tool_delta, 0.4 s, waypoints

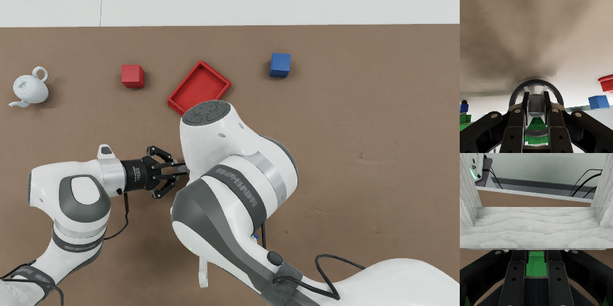R -5 676 -115, 9 76 -64, -99 0 -14, 21. L -132 829 53, 76 64 15, -13 -8 99, 21. Camera 873, 0 99 12, 100 0 0

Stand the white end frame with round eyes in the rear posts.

R491500512500499500480 L500500500500500500479
